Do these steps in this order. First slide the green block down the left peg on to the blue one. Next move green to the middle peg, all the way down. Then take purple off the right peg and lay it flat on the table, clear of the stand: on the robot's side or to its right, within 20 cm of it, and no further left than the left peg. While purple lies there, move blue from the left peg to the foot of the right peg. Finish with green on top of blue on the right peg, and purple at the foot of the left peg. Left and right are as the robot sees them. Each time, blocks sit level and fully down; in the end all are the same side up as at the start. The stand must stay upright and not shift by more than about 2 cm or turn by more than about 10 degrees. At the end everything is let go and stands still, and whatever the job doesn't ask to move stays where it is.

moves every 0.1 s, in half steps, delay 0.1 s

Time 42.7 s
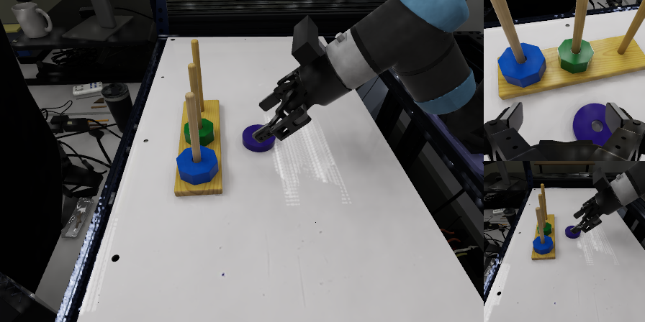C546 R508581350431571512517500599082

R501488491
R501492496
R499494498
hold
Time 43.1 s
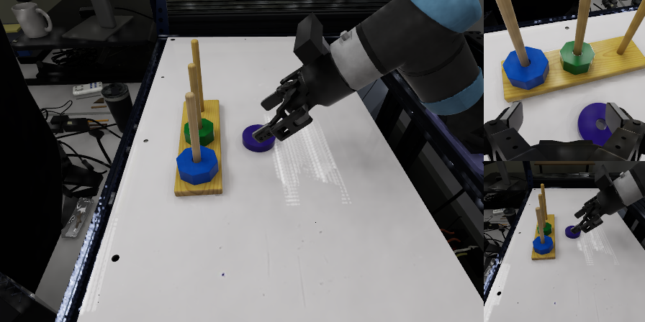C546 R508579348431571514520500598082

hold
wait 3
R486506497497506499500
R451518482497518497500
R408534457497534497500
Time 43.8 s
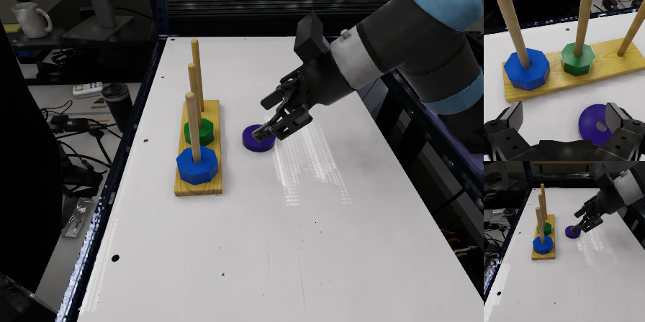C546 R507578348431571514520500598082

R376546430499546496500
R365552411500550500500
R385546412503544501500
R420534431503532503500
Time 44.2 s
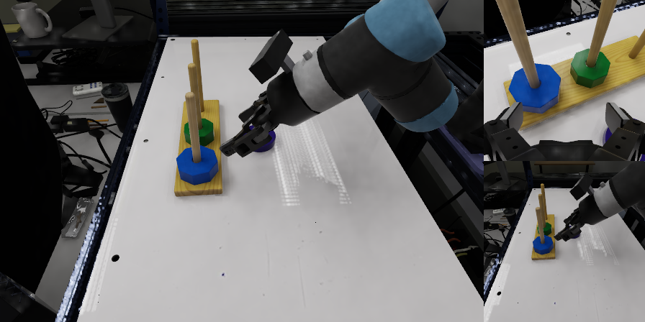C546 R494583342435572525536501593082

R453522453503520501500
R478514474501510502500
R491510486
R497508492
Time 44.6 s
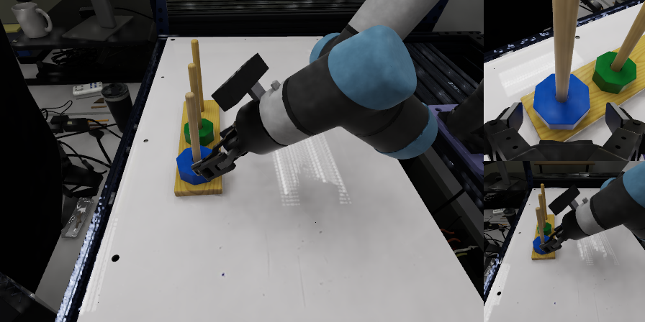C546 R487585335437571532545500589082

R499506496
R499504498
hold
hold
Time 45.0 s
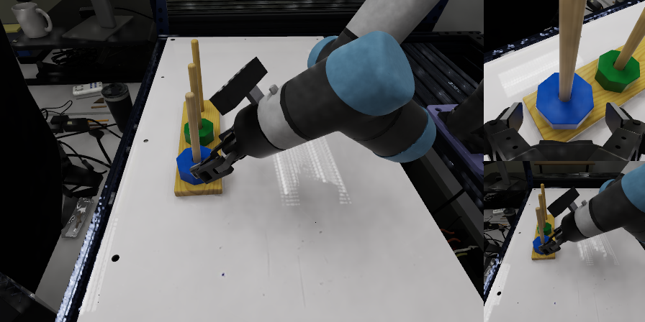C546 R486586335437570532546501589082

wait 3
R493508505
R486516509
R479524512
R474530516
R470532517
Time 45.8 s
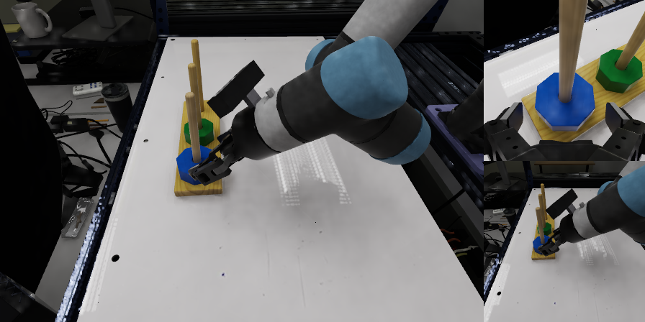C546 R485588335437571532546500589082

R468534518
R468534518
R471530515
R477524513
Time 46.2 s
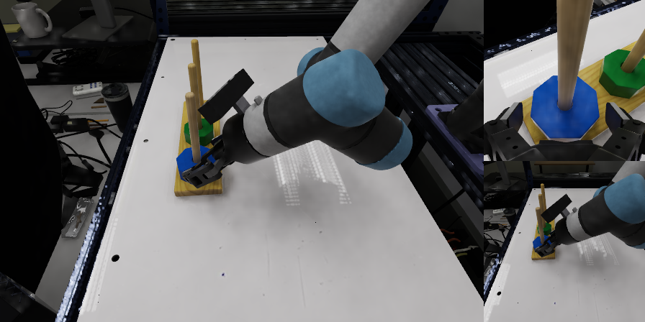C546 R481592337437571532546500589082

R481520511
R486514507
R489510506
R493506505
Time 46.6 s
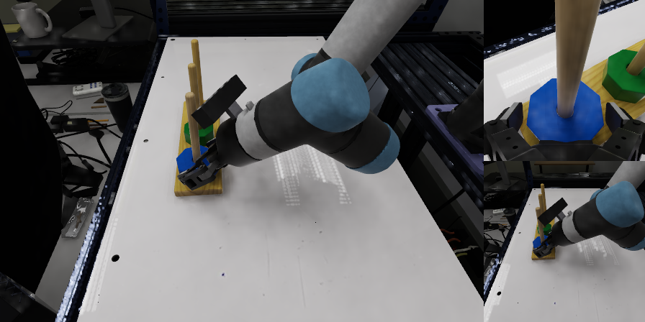C546 R479595338437571532546500589082

R495504504
R497502503500500500460
R497500503500500500460
R496500501500500500460
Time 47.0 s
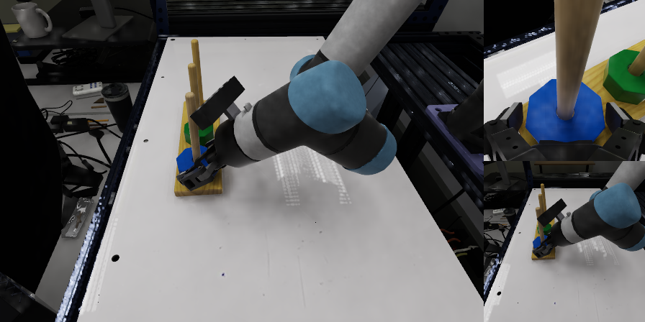C546 R479595339437571532546500589082

hold
R498500501500500500460
R500500500500500500460
R502500499500500500460
